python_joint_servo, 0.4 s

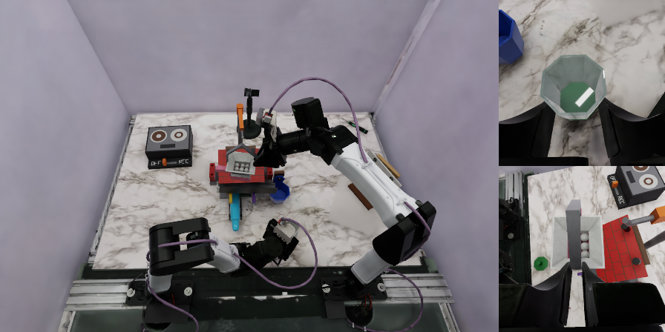R joints 31 93 97 -43 -45 -26, 298 4 309, 10 89 -44, 99 -14 -8, 12. L joints -78 108 38 47 -30 -14, 165 -105 46, 65 -68 -34, -72 -69 2, 54. Camera -158 45 954, 56 -2 -83, -2 -100 2
right.servo_j([0.541, 1.617, 1.687, -0.749, -0.791, -0.449])
right.gripper.move(0.012)
left.servo_j([-1.370, 1.878, 0.660, 0.818, -0.518, -0.236])
left.gripper.move(0.054)

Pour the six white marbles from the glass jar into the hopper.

right.servo_j([0.532, 1.633, 1.702, -0.750, -0.759, -0.447])
right.gripper.move(0.000)
left.servo_j([-1.368, 1.949, 0.653, 0.913, -0.550, -0.213])
left.gripper.move(0.014)
